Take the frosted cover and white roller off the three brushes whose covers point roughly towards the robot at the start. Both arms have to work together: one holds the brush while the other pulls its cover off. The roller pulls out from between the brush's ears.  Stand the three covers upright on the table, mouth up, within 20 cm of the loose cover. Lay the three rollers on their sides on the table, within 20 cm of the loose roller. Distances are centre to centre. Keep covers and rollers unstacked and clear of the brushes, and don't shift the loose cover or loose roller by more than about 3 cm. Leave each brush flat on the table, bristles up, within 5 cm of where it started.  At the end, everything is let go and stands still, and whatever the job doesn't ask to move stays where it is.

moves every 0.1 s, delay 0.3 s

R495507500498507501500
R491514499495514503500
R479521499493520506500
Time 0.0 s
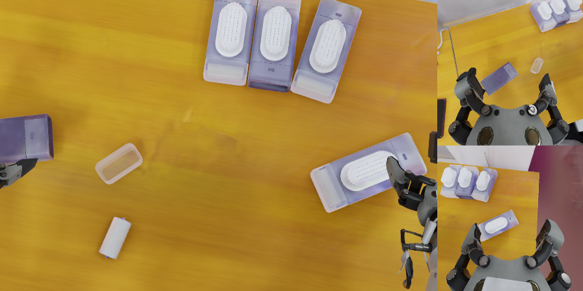C577 R580707294509558581600498491121e560701172 L427702302538560570587501452121e409688183

R477525500492525506500
R471528501491526507500
R471528501491526508500
R472526501492525508500
R481514503495513505500e482496518 Le500500500
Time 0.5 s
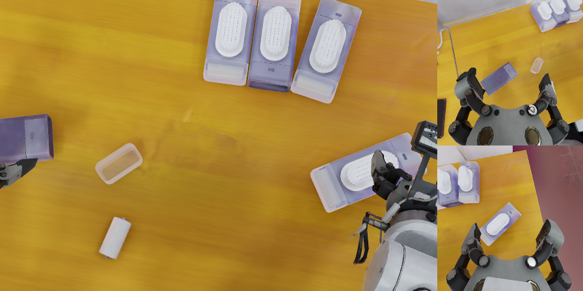C577 R576717292535568564588500452121e547701179 L427702302538560570587501452121e409688183

R482514503495512504500
R493509501497510502500e492497512 Le500500500
R487510501497508503500
R496505500498505501500e500499507 Le500500500
R491508501497506502500
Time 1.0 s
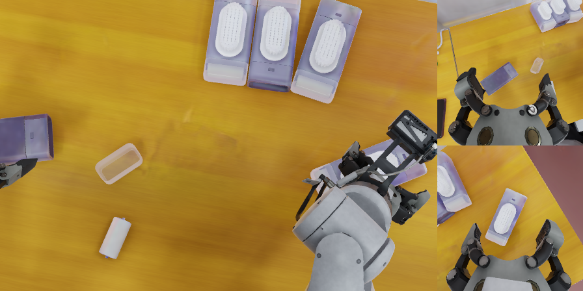C577 R568726292545577545570501429121e535700189 L427702302538560570587501452121e409688183

R497505501498505501500
R495503501
hold
hold
hold
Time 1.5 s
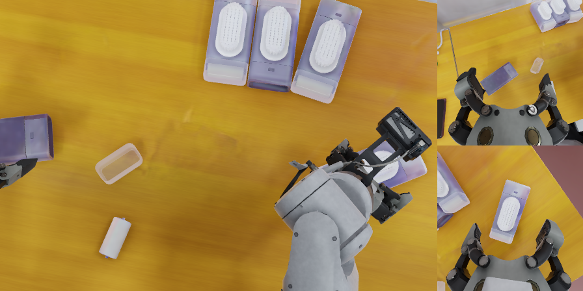C577 R565729293547579538563500422121e533699193 L427702302538560570587501452121e409688183

hold
R501512503
R503523506
R505528505
R506527504e494499499
R505524503e492498499
R500523500
R501517500
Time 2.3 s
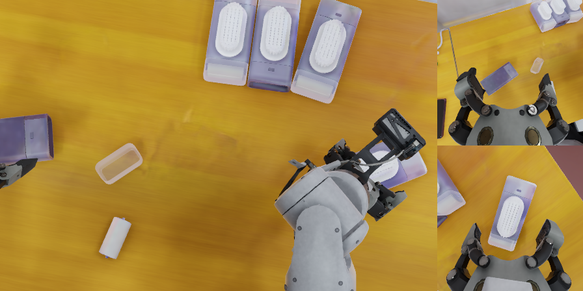C577 R566737295547579538563500422121e534699193 L427702302538560570587501452121e409688183

R502513500
R502507500500500499460
R502502500500500499460
R501500500500500500460
R501500500500500500460
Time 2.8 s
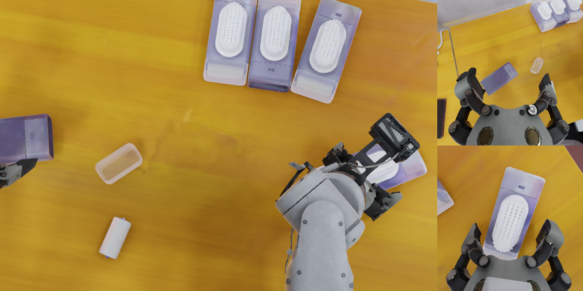C577 R566746295547580538563500422116e533698193 L427702302538560570587501452121e409688183

R500501499500500500460
R500501499500500500460
R500501499500500500460
Re505501499 L500500500500500500460e500500500
R499485498 L518500501497502495460
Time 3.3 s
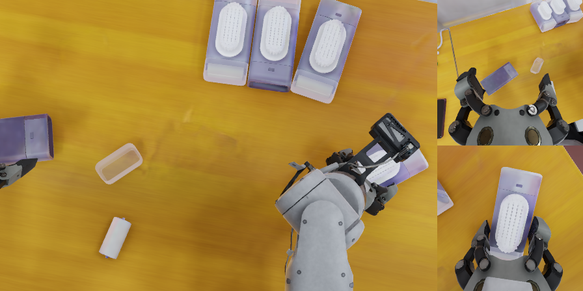C577 R567746296547579538562500422085e533698193 L427702302538560570587501452121e409688183

R497469497 L536500502495505490460
R498473501e501500501 L528499503497504493470e501504511
R492463503504498500490 L538500503495505491482
R488447502504496500490 L558500503491507485493
R475445514512488502490 L574498505490510481500
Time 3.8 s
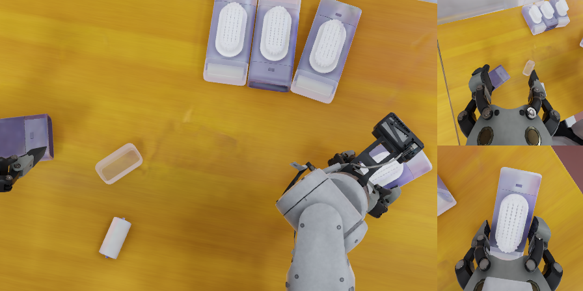C577 R566740294547580537562499422085e533699193 L435702302545560566585492449073e410690187

R464457523518481503490 L574498505490510481500
R463470522519478502490 L575499505490510480500e508508531
R464475521519477501490 L575499505490510480500e509506531
R464477521519478501490 L569501504490510482500
R464477521518478502490 L567499504491509483500
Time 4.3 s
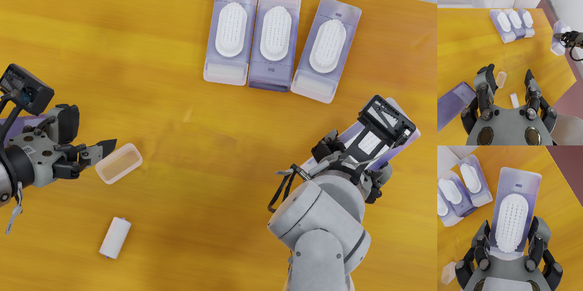C577 R555720301535573559577514437085e534699190 L465702303569554549572460442061e415694198

R464476521518478502490 L553498504493507486500
R466476521519479502490 L540498502495505490500
R464477522519478502490 L520499502497502495500e501500510
R465479522518478501490 L508499500e494499505
R469478521517480501490
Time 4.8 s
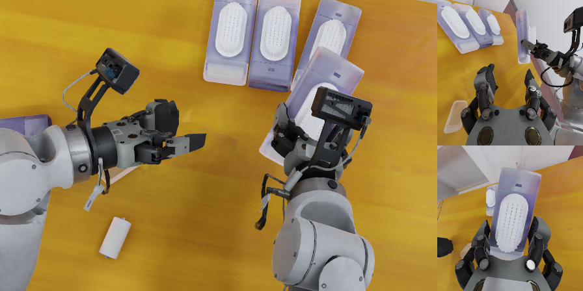C577 R535707313502547588593531481085e542701183 L496703304588538530548434442061e423697210

R471479520516482502490
R478484516512486501490
R484488513509490501490
R492491508505495500490
R498495503
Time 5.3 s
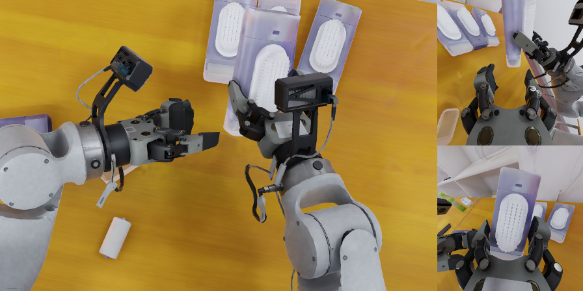C577 R517697323467519592591532526085e549702188 L500703304589536528545432443061e424697212

R500497501
R499497501
R499497501
R499497500
R500498500
R500498500
hold
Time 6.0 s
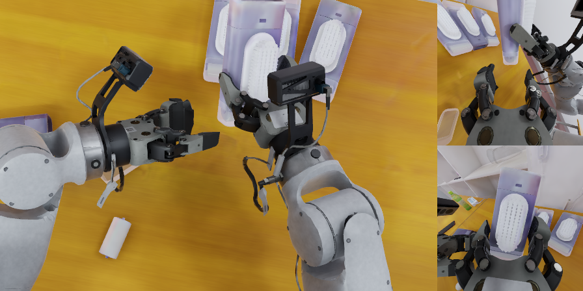C577 R515695326461514591589531534085e551701191 L500703304589536528545431443061e424697213

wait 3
L503499504497505504500
L507498508493509508500
L518500513494509508500
L527506512496507506500e498491540
L529512508497504503500e498493526
L524514505
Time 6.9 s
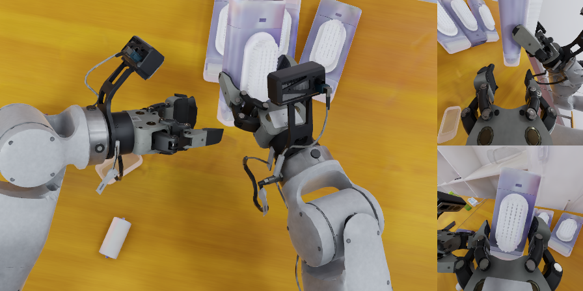C577 R515695326461514591589531534085e551701191 L502703306588544519546431444061e424696221

L514509502500501500460
L506502499500501500460
L501499500500500500460
L500500500500500500461
L500500500501500500461
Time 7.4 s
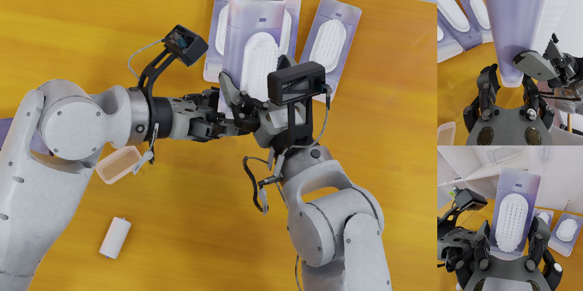C577 R515695326461514591589531534084e551701191 L512707309587547513546431444045e425694231

L500500500501500500461
L500503497
L499506493
L498510488
L498514483e488502488
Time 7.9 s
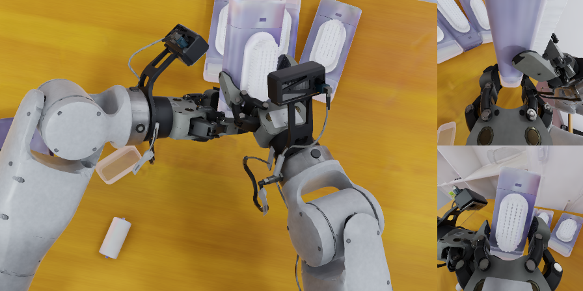C577 R515695326461514591589531534084e551701191 L512707309587547513546431444040e425694230

R502499501 L497518480e487502485
R503498502 L497522476498502502490
R502498501 L489512482
L481500486
R507502497498504506490 L469489490
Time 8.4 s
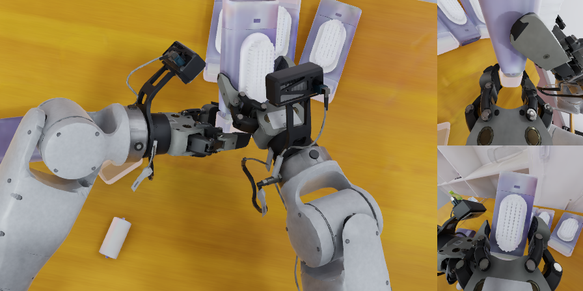C577 R514695326461514591589530534084e551701191 L511713302587547513546431444040e420694225

R514504494495508512490 L463483491
R521508490491512519490 L467494502508495507490
R525509488489515522490 L475508510516490513490
R527510487489516523490 L489519512520488516490e490498478
R526509486489516524490 L498526513521488517490e497500480
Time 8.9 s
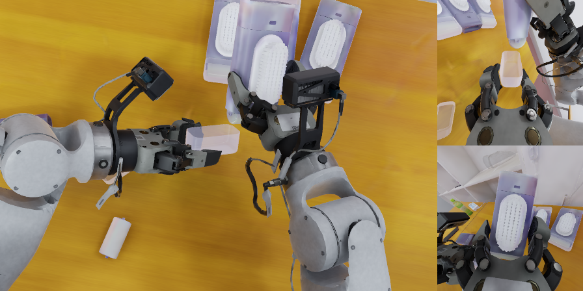C577 R519695325467514593587542525084e548701188 L499709299586549515548433443040e414694219

R525509487489516523490 L504528512521489517490
R524508488490515522490 L505528513520489517490
R518506490493511517490e494498491 L506535512519490516490
R514505492494508512490e504501494 L507544512517491515490
R506503496497503505490 L507550507508495509490
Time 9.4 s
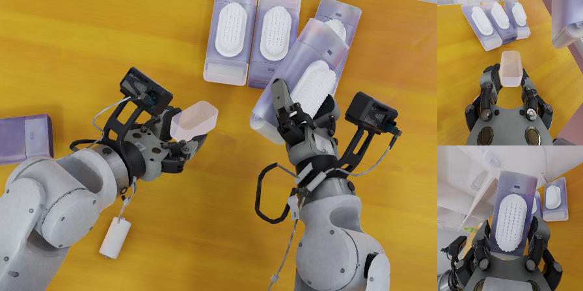C577 R533700318487521597565575492084e535700179 L494719308562557554575475439040e411694210

L508549503
L503535504
Re513503499 L501525501
Re513503499 L501511501
L501504500
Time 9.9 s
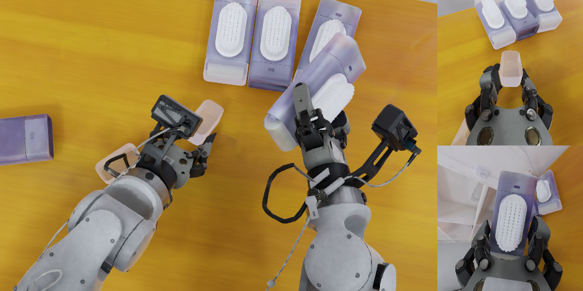C577 R538701316493526596552583482084e533700177 L497741314546554571584499446040e418696208

hold
hold
hold
hold
hold
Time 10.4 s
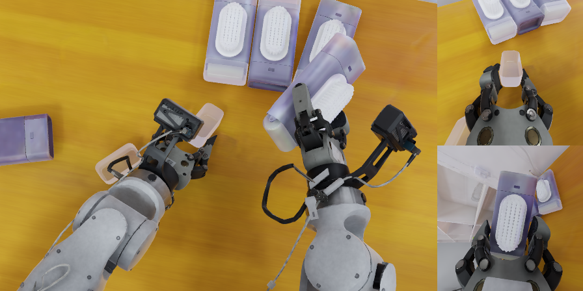C577 R537701316493526596552583482084e536700177 L497744314546553571584499446040e419696209

hold
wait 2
L500500500500500500520
L500500500500500500520
L500500500500500500517
hold
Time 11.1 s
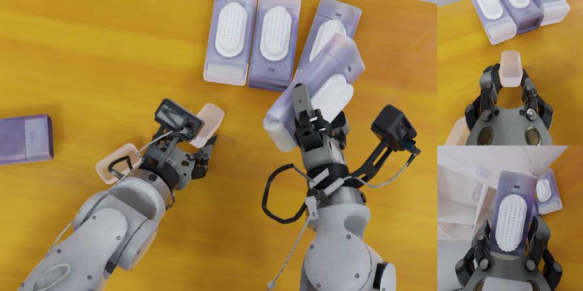C577 R537701316493526596552583482084e536700177 L497744314547553571584499445040e419696209

hold
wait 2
L498484497
L497467494
R483504503499500501490 L488451491503499493488
R466508507498499501490 L480446488503499487488
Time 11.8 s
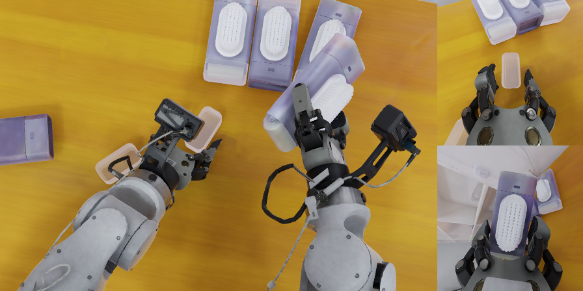C577 R537701316493526596552583482084e536700177 L497743313547554570584499445057e418696208

R444512511497497503490e490498513 L468459484504497480492
R463507508498498503490e502501510 L477480491503498486500e486491472
R483502503e511503505 L487503494499498497500e496496487
R474505506499499500490 L483492493502498488500
R473506505e500500509 L485491493503498488500e492493482
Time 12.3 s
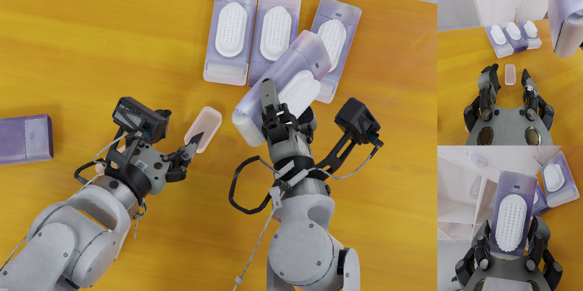C577 R524705319491528595550584480084e533700180 L490721309555540573583485446047e410693199

R458508507498497503490 L471493490502497485500
R477504506e500500511 L483492493502499487500e493492484
R460508507498498502490 L472493491502497484500
R476504506e500499513 L484492493502498488500e495493487
R471505505498498502490 L486494496501497489500
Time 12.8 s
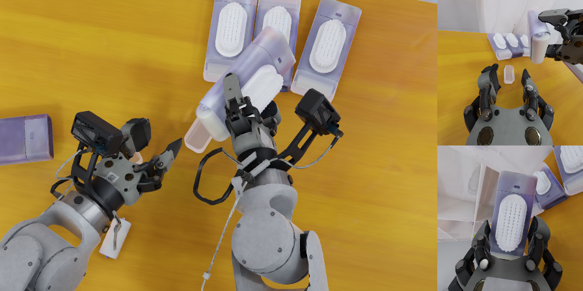C577 R511708322488530595548585479084e534700185 L482717306561525575579469446047e406689190

R476504507499499501490 L495484498503498483500
R480504504 L506488503502498488500
R492499501e507501506 L518495508500498497500
Re510502504 L516495507
L506496503
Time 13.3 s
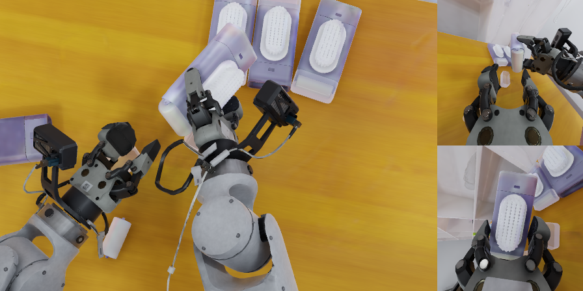C577 R497711325486533593547585477084e532699190 L477711304562505578570451448047e405688186

hold
hold
hold
hold
hold
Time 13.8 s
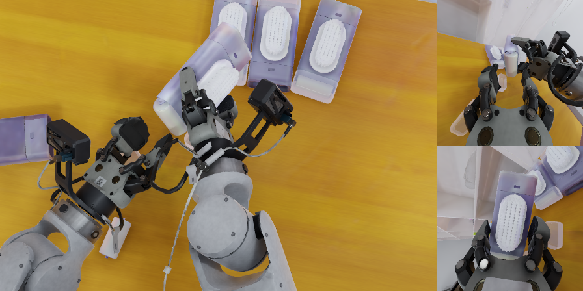C577 R498711325486532594547585477084e533699191 L482710305562505578570451448047e409689187

L505501506500501500500
L511502512501502500500
L512501514
L511500512
L506500506500500500460
L502501502500500500460
L500502500500500500466
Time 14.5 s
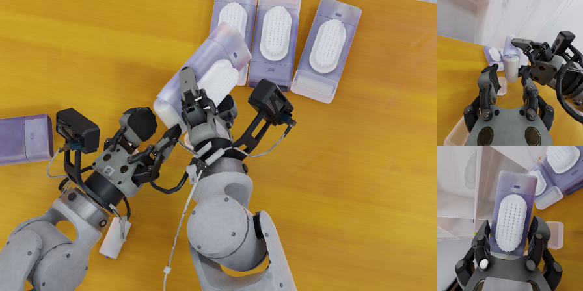C577 R498711325486532594546586477084e533699191 L485710310563504577569451446047e410691191

L500501500500500500476
L500501500500500500476
L500501500500500500476
hold
hold
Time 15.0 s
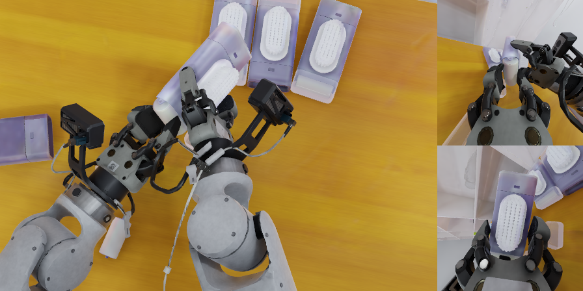C577 R498711325486532594546586477084e533699192 L486710311563504577569451446026e411692192

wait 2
R501500502 L496501495
R503500504 L491501491
R507500506 L485502484
R512499508e512501509 L480502480
R520503499496501495490e519503505 L478505481493499504488
R529506490492502489490 L479506482488498509500
R542505482489503485490 L476505479483497513500
R500500500500500500490 L500500500500500500500
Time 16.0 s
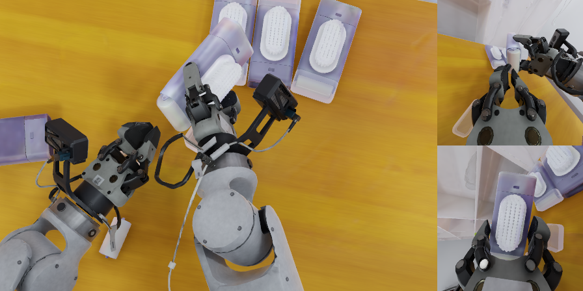C577 R500711326486534593547585476083e535699193 L480711305563506577570451447000e407689187

R500500500500500500490 L500500500500500500500
R502508493495501498490 L496510497494499503500
R509501497498501497490 L496497496
L500498499
hold
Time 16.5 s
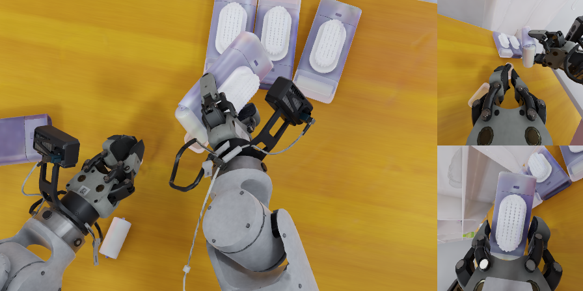C577 R507714322491544589555577467083e540700193 L474715301559523577576452456000e403685183

hold
hold
hold
hold
hold
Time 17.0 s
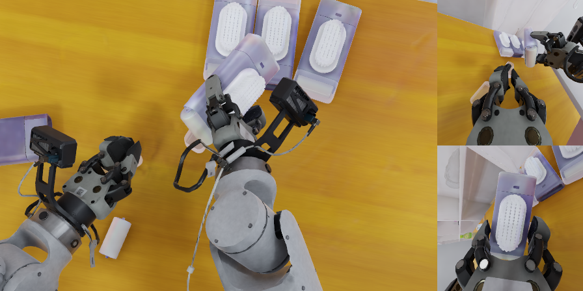C577 R508714322492545589555576466083e542700193 L474714301559524577576452456000e403685182

L512499501501500496540
L524497503501500491540
L535496504502501487537
L538495506503501485518
L532497505502500488506
L525498504501500491500
L514498503501500495500
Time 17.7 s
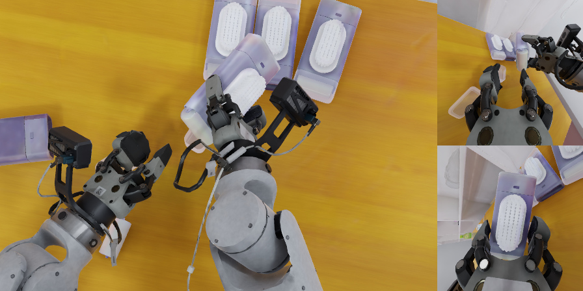C577 R508714322492545589556576466083e542700193 L483713301562514577569444455042e408688184

L505499502
hold
hold
hold
hold
